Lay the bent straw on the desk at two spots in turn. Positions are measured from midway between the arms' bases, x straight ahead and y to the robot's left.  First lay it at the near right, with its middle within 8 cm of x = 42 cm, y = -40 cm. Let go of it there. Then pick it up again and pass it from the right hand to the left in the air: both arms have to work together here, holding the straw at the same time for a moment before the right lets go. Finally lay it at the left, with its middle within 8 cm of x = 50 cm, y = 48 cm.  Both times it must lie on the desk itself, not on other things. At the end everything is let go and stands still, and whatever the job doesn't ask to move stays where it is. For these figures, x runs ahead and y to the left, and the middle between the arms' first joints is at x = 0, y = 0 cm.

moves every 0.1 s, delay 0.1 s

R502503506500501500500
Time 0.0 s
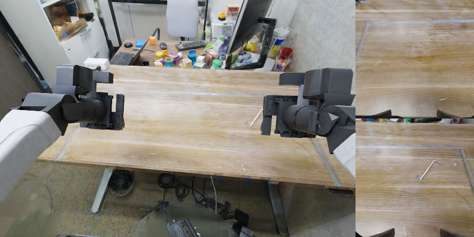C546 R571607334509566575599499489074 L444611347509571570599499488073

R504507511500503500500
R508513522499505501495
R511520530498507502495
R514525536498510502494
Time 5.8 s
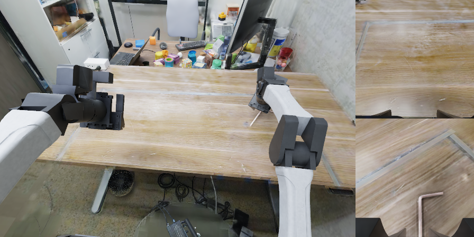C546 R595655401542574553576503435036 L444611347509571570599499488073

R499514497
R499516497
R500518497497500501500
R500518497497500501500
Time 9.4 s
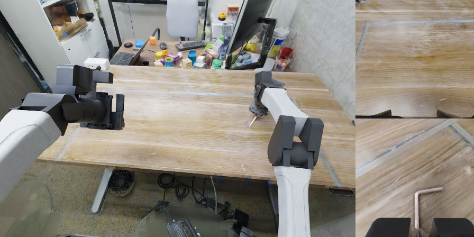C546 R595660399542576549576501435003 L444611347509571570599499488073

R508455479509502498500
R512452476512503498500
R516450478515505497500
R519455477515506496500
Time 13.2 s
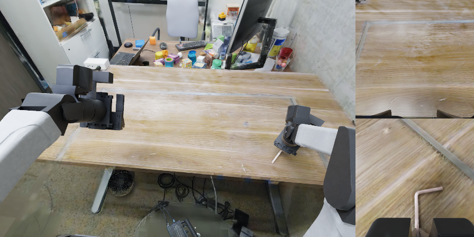C546 R606660351547576545567503426003 L444611347509571570599499488073

R501500496498500500521
R500500496498500500521
R500500497499500500512
R500500498
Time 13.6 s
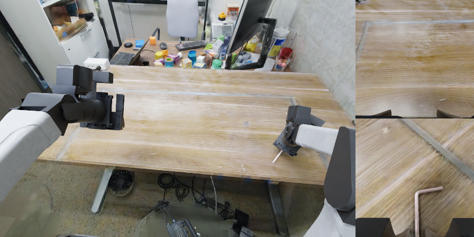C546 R606660351547576545567503426024 L444611347509571570599499488073

R500500498
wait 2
R500495499500500499506
R500490500501500499506
R502485503500500501511
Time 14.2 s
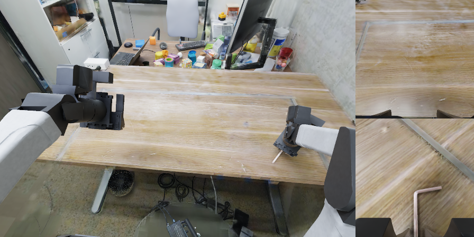C546 R606660350547577543567501425030 L444611347509571570599499488073

R504479509501500504506
R507476516498499508505
R507475524497498512500
R505481527494497516500
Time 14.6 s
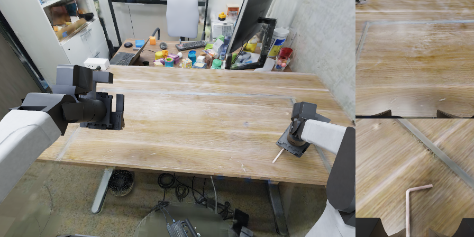C546 R609654350545581538565500424036 L444611347509571570599499488073

R500493521490497518500
R494503510489496516500
R491506506490496515500
R491504505491496515500
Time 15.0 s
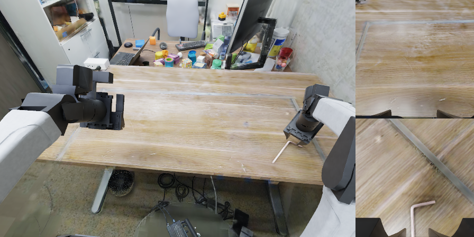C546 R612651353534589529565500424036 L444611347509571570599499488073

R495500512493497514500
R497498514497498511500
R496498513497498511500
R495499512496497511500
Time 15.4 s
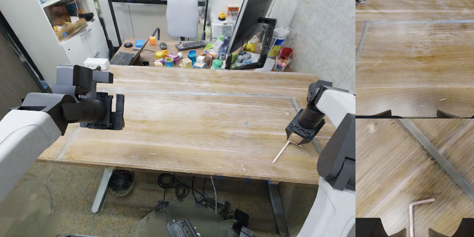C546 R613650354525595521565500424036 L444611347509571570599499488073

R496501514498497509500
R495502512500498506500
R493503508501498505500
R495503512503498503500
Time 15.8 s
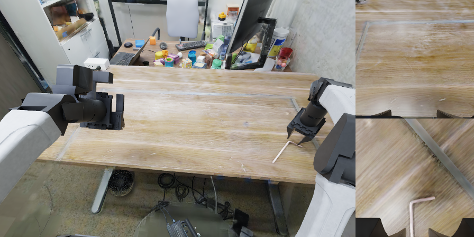C546 R612649353519597515565499424036 L444611347509571570599499488073

R497502517505498502500
R499502519506499501500
R499502517506499501500
R499501514505499500500
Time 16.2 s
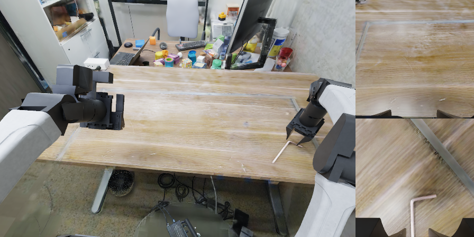C546 R612650355517597516566501425036 L444611347509571570599499488073

R500500510504500500500
R501499507
R501499504
hold
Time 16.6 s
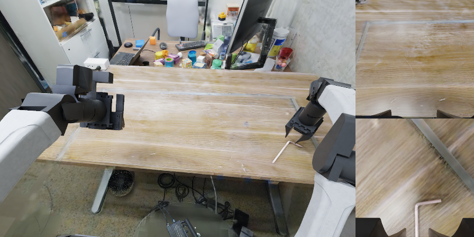C546 R612650357517596520566504425036 L444611347509571570599499488073

hold
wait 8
R499506498498499500500
R498511497497499501500
R497517496496498502500
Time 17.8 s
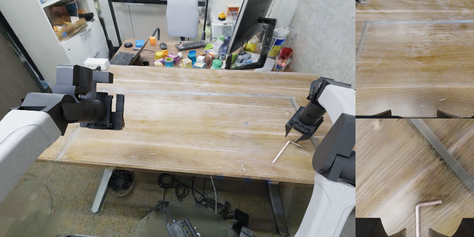C546 R612650357517597520566504425036 L444611347509571570599499488073

R496519496495498502500
R496518496495498502500
R496513497496498501500
R496510497497498501500
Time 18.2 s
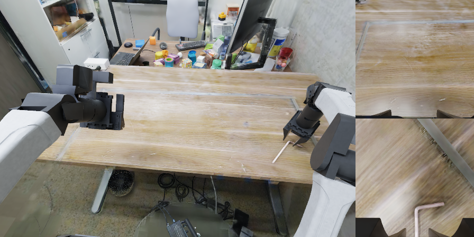C546 R612656356515598515566502425036 L444611347509571570599499488073

R496508498498498501500
R496508498498498501500
R496510497497498501500
R496511497497498501500
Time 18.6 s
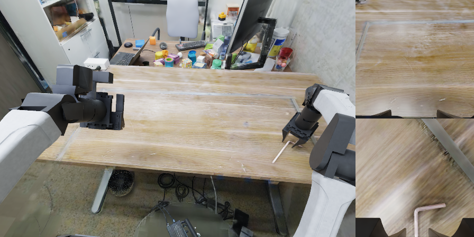C546 R612657356514598514566501425036 L444611347509571570599499488073

R496510497497498501500
R496507498498498501495
R496505498498498501495
R496503498499498501495
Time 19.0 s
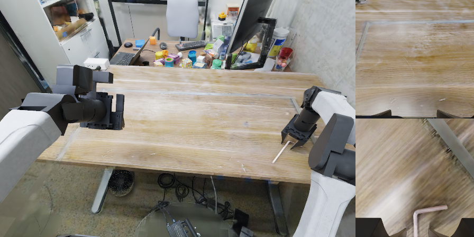C546 R611660356514598513566501425028 L444611347509571570599499488073

R497502498499498500495
R497502499499498500495
R497502498499498500495
R497502498499498500495
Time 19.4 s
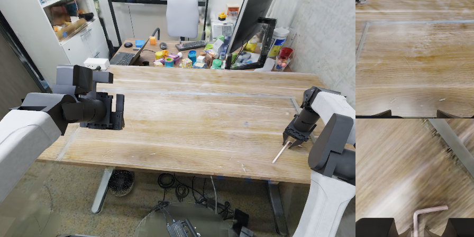C546 R611660356514598513566500425025 L444611347509571570599499488073

R498501498499498500495
R498501498499499500495
R499501498499499500495
R500501498499500500495
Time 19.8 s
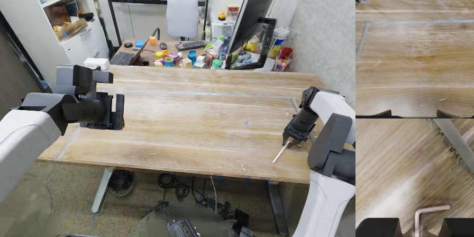C546 R611660356513598512567500426007 L444611347509571570599499488073

R500501499500500500495
R500500499500500500495
R500500500500500500496
hold
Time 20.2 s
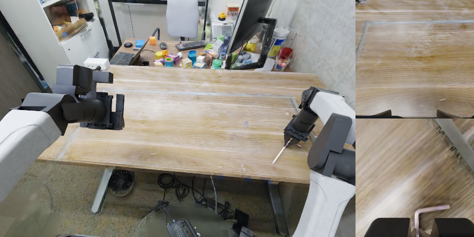C546 R611660355513598512567500426004 L444611347509571570599499488073

hold
R500500500500500500508
hold
hold
hold
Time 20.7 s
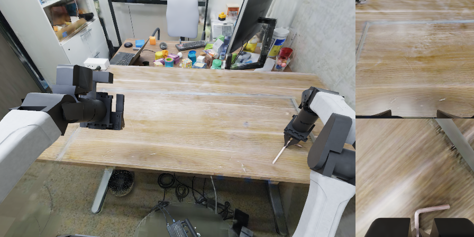C546 R611660355513598512567500426003 L444611347509571570599499488073

R500495500501500500500 L506502500500502500500
R500490501502500499500 L513503501501504500500
R496480503504500498500 L524506501501507499500
R492471505506500497500 L533510502502510499500
R484463506507501497500 L537514502502511499493
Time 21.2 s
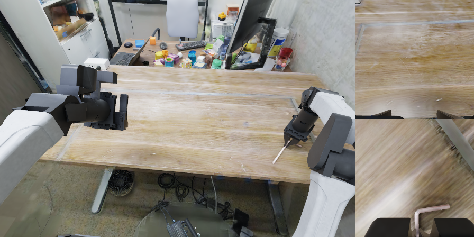C546 R610660355513598512568500427003 L450611347514570570598499481073

R478456509509502496500 L539516502502512499493
R471456510509503496500 L540515504502512499494
R468461508507504497500 L541515505502512499500
R465471506505505498500 L541517506502512499494
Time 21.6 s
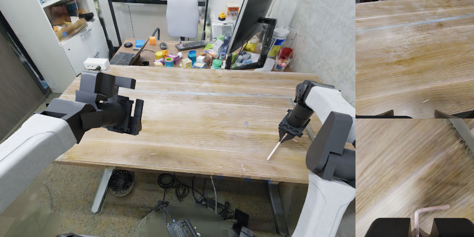C546 R600651358514597518569503428003 L463613347524567570595499468059

R463479502502506499500 L541520505501512499500
R462483499500507499500 L541520505501512499500
R462482499500507499500 L542519504501512499500
R462480500501507499500 L543519504501513499492
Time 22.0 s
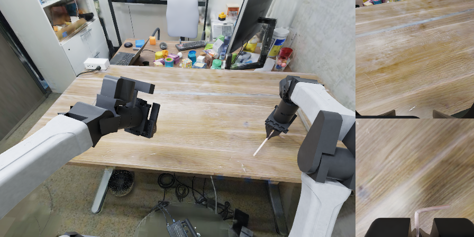C546 R586650359514598516568502427003 L475617348534566568590499457060

R463478500502507499500 L543519503502513499492
R463478500502508499500 L543519503502513499500
R463478500501508499500 L543519503502514500500
R463478500501508500500 L543519503502514500493
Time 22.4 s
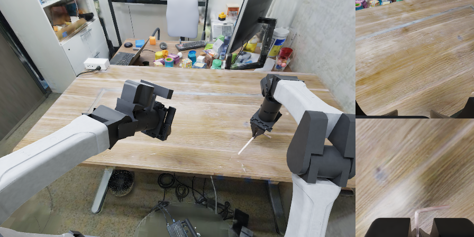C546 R572649359514598514566501425003 L489620349543564564584498445052

R463477502502507500500 L543518503502514500493
R464477505503507500500 L543516504503514499495
R463479505502507499500 L544513505503515499500
R463481505502507500500 L545509506504515498493
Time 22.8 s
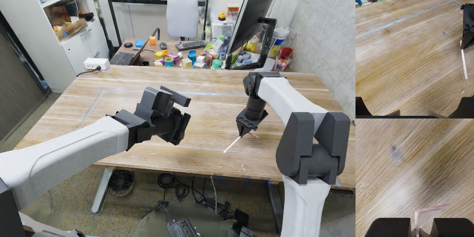C546 R559645359513598513565501424003 L501627349551564558576499435038

R466486504500507500500 L544506506505514498500
R477493502499507499500 L536501505505511497500
R483497501498507499500 L531501505504510498500
R487497501498506499500 L526501505503508498500
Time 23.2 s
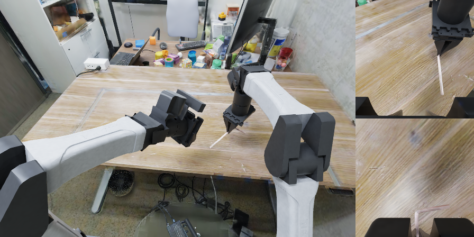C546 R548642360512598513563502422003 L511629350558562553568499427037

R488495502499506499500 L525502505503508499500
R488494503500505499500 L522504502502507499500
R490494502500504499500 L519504501502506499500
R492495503500504499500 L517504501502506499500
